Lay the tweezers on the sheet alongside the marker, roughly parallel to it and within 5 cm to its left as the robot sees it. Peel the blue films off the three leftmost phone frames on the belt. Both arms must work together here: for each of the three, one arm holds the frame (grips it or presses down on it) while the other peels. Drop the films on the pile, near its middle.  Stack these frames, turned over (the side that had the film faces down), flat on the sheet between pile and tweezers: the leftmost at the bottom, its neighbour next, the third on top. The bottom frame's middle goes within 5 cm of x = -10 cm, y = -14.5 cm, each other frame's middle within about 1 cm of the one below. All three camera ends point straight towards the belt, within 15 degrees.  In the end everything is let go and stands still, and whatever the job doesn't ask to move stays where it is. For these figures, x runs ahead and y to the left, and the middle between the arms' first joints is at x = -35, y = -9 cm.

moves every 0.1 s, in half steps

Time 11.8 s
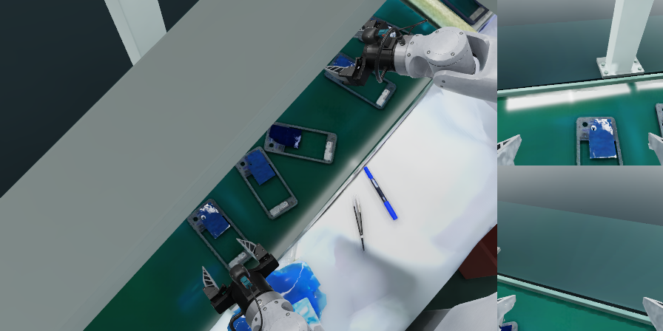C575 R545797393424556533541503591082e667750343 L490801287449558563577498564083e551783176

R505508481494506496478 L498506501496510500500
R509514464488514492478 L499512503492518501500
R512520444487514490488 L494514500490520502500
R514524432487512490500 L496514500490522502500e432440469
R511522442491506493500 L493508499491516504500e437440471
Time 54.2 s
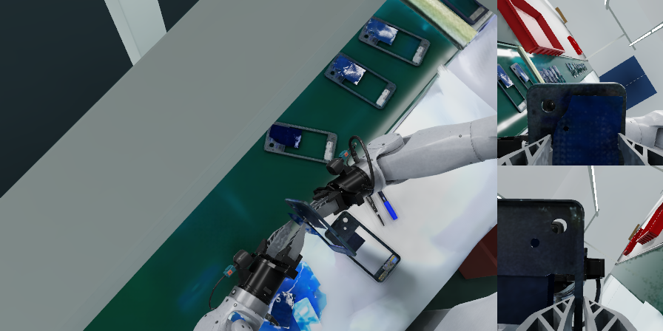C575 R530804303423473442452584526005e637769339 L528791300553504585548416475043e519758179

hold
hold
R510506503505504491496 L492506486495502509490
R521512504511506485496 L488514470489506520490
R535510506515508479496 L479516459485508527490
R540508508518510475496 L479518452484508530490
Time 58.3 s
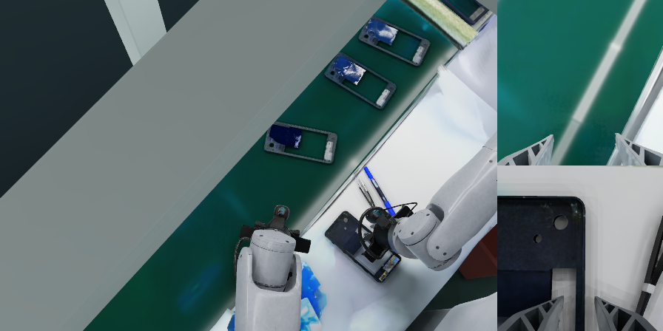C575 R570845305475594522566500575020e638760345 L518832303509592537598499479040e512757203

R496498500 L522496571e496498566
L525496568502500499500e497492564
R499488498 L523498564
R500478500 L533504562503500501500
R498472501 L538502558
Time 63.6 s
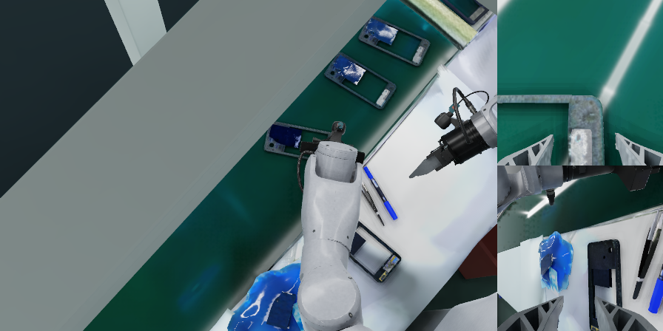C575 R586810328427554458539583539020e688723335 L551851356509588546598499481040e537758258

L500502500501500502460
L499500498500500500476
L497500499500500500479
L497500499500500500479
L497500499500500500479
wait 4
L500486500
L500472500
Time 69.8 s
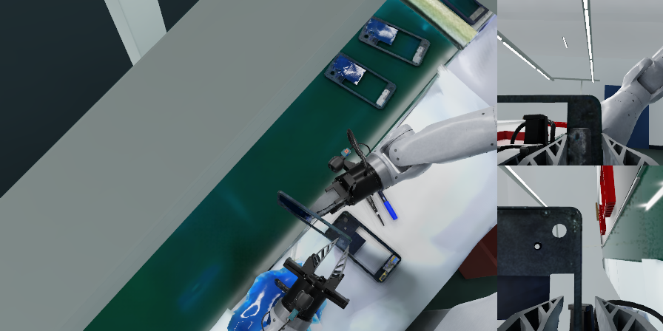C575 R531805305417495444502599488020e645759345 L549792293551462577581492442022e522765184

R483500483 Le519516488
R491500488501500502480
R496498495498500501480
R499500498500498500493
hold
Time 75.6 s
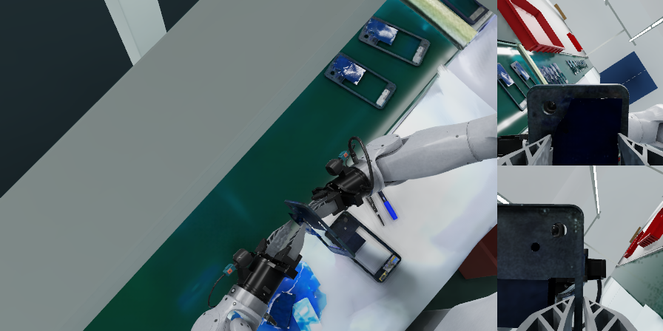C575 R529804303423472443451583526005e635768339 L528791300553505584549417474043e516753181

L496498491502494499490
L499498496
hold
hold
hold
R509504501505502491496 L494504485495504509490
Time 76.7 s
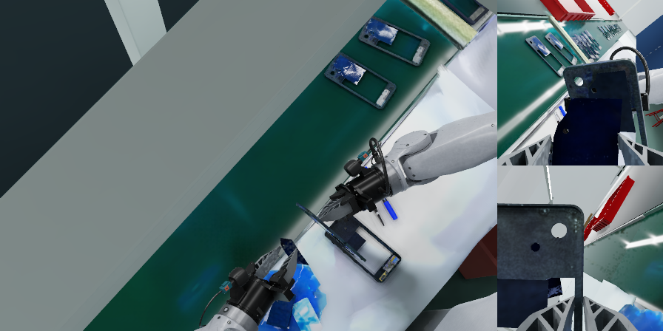C575 R538809304415501447474586544005e650757345 L523798287554532578569430481043e517744173

R541510511522512470496 L484534448481510533490
R540508510522512470496 L486538450481510533490
R540508510523512471496 L490540452482510531490
R540508508521510472496 L493544455480510532490
R541510505520510470496 L497548460481510533490
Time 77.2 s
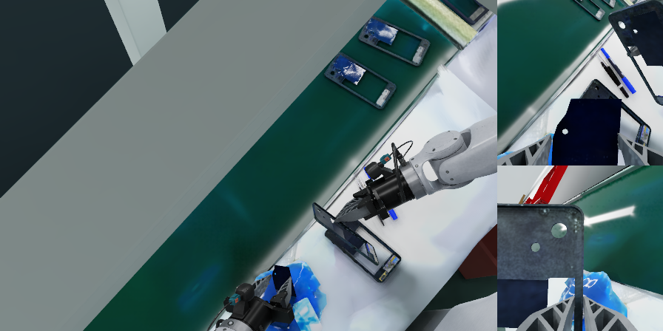C575 R548814305416536460504578562005e663745347 L519810274545561565586452485043e518738168

R539510506520512470496 L500548463483510533490
R536508505521512472496 L504552466482510531490
R536510505521510472496 L505554470480510532490
R536512503521510472496 L510556472480510532490
R535514501522510470496 L514556475482510531490
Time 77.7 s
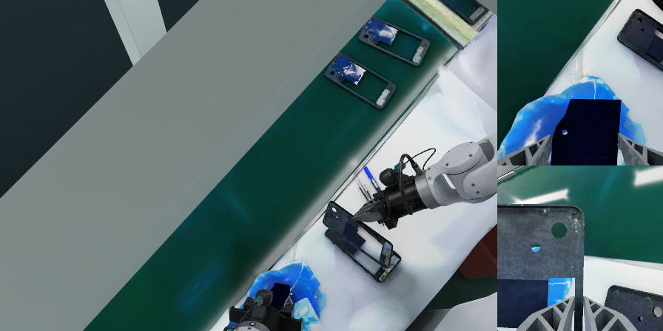C575 R558819308427565480532559574005e669739346 L519824266527583549596478484043e519737167

R533516496520510470496 L518558475481510529490
R530516494519510473496 L520556479481512529490
R526524490519510471496 L519540488484512526490
R519526488520510470496 L517524493485510521490
R512528482519508473496 L510510498492504512518
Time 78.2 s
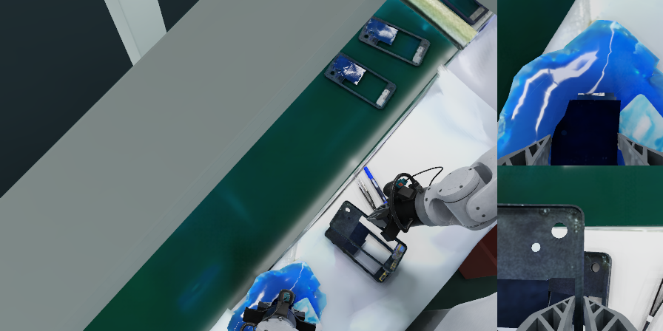C575 R567826308448586503555530578005e661744348 L521834262508594534597499478044e518741170

R509530479519506473496e430556502 L510502503501502502518
R506536483517508472496e425560496 L504502500500500500514
R504540483516508474496
R499538487515506479496 L502488499
R497538488511504480496 L501476497
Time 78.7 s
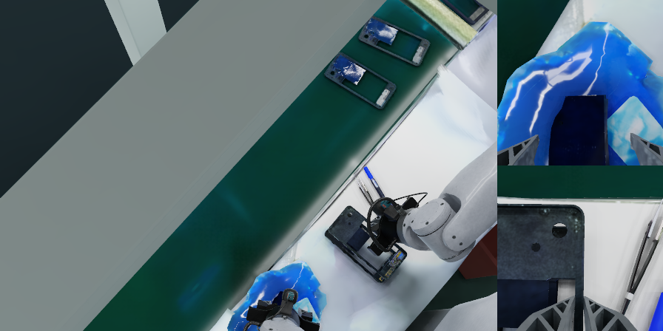C575 R570834307469593521564504576005e644755347 L522834262509594534597499477059e518741170

R496534491504502490496 L492458497
R497530493 L490446496
R501528497 L488440496
R502524499e487498501 L488440496
R502518499e486496503 L488450498
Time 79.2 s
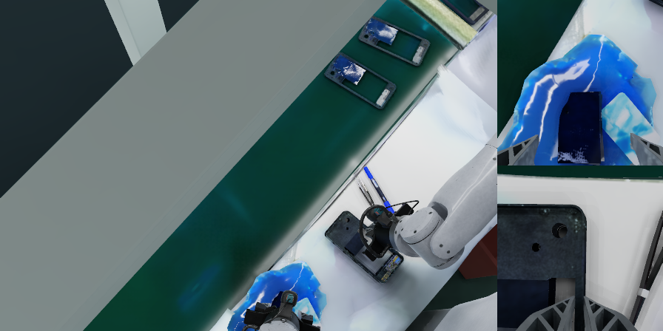C575 R570842306474594522565500576005e639759345 L521822260509594534597499477059e519735166

R497510503 L491462499
R496506501500500500516 L494480500
R498502501500500500516 L496492501
R498500501500500500512 L498498501
L496498501
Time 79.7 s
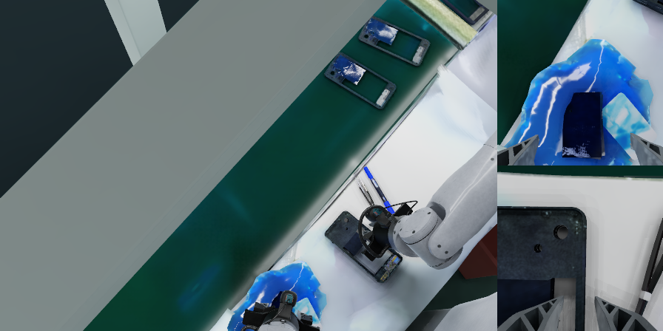C575 R569843306474594522565500576020e638758345 L520817260508594534597499477059e520733165

L496498501
L496498501
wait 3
R500484500
R500468500
R499450503
R500442504
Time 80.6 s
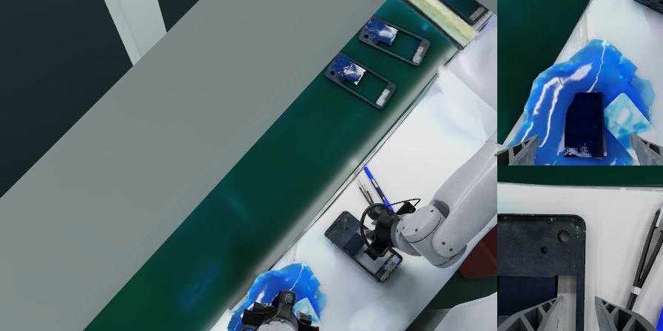C575 R570838306474594522565500576020e638757346 L520817260508594534597500478059e520733165

R499460503
R500466504e492472512
R504466505e493468514
R499462509
R502474506
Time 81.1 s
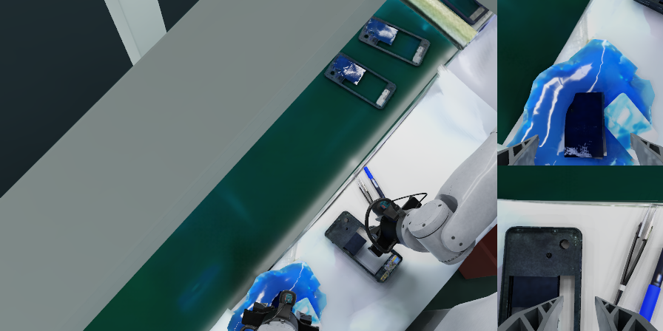C575 R570828307474594522565500576020e638750349 L520817260508594534597500478059e520733165

R502478506
R502480506e495476509
R502482506e491472510
R500482506
R501484504
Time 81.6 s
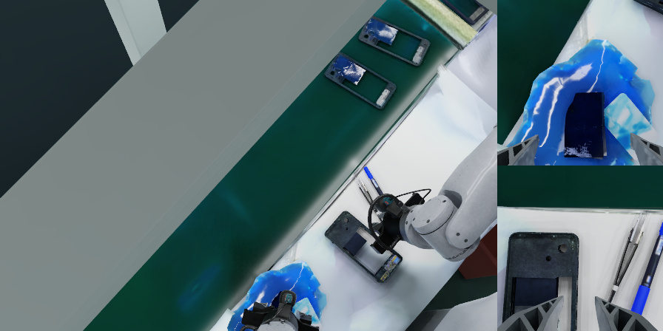C575 R570824308474594522565500576020e638746351 L520817260508594534597500478059e520733165

R503486503
R501488504e491478506
R501492502e491480506
R499494503
R499498498
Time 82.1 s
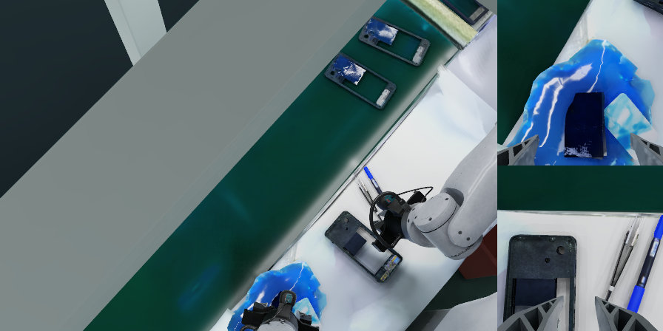C575 R571822308474594522565500576020e637743352 L520817260508594534597500478059e520733165

hold
hold
hold
hold
hold
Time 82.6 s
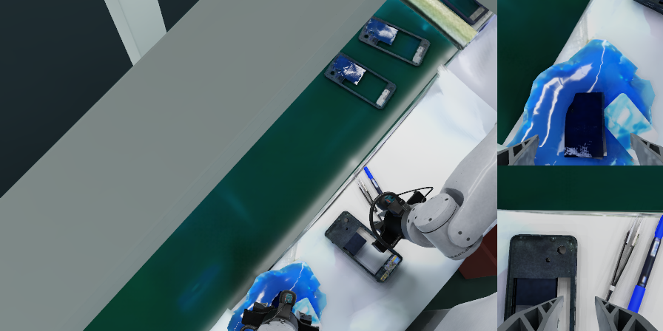C575 R571822308474594522565500576020e637743352 L520817260508594534597500478059e520733165

hold
hold
hold
hold
hold
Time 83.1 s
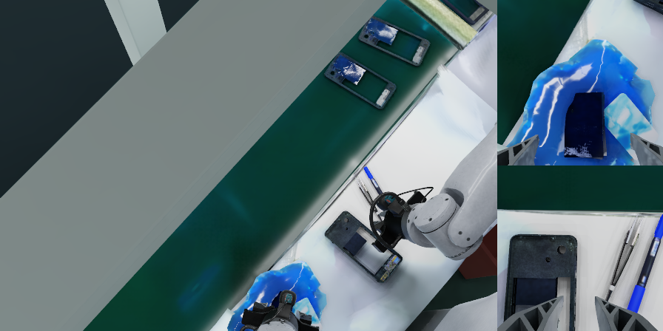C575 R571822308474594522565500576020e637743352 L520817260508594534597500478059e520733165

done
